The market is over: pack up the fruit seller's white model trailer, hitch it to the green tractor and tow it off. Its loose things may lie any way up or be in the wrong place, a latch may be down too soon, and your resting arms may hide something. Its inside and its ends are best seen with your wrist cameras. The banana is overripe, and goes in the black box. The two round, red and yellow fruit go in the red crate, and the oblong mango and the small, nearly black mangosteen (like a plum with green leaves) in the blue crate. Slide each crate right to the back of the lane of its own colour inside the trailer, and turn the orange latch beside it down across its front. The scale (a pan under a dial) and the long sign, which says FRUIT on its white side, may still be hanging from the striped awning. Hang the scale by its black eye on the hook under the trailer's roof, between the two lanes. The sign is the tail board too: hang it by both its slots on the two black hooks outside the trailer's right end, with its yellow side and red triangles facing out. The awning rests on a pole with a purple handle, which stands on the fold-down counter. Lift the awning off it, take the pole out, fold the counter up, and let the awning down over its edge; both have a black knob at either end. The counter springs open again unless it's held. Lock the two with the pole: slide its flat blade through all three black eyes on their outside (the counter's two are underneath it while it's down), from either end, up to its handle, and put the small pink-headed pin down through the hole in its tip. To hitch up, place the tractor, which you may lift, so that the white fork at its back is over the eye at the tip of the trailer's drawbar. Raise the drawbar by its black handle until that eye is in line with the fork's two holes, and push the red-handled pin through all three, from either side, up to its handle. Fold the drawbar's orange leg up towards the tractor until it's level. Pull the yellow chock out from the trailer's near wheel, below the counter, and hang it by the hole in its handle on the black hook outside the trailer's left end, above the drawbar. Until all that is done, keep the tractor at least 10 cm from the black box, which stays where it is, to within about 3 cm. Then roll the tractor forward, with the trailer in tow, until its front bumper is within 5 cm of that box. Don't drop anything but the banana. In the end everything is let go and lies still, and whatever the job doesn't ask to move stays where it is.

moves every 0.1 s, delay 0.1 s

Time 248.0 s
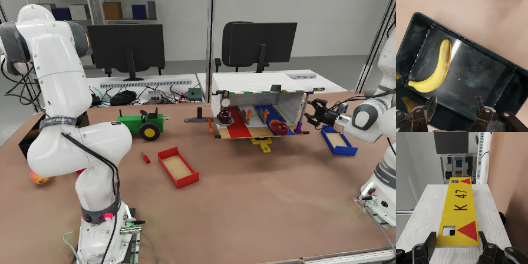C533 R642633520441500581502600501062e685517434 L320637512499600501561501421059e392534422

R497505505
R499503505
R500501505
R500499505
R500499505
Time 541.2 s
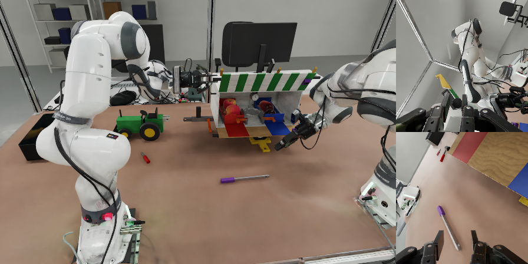C533 R597656461416552483536576554041e621547386 L523585492586480453502593464019e434534430

R550475514461525512505
R549473516461525513505
R549473516462525514507
R548475517462524514500
R549477517462524514500e543480579
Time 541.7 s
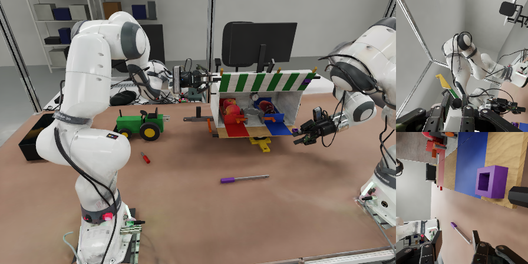C533 R620650471407537495537593504048e625541417 L523585492586480453502593464019e434534430

R549478519462523514500e547482573
R548479521464522514500
R546480523466521514500
R539486521469518514505
R532492518472515513505
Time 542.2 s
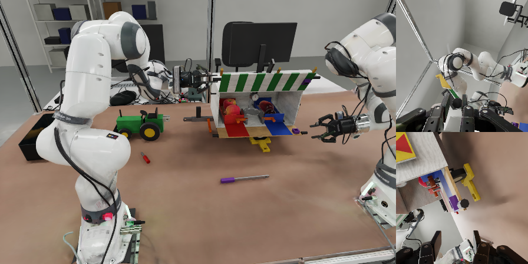C533 R643647482405527514519588456048e637540442 L523585492586480453502593464019e434534430

R521499513478510511505
R515505509482506509500
R506512505488502507500
R501518503492499506500
R498514500494498504500
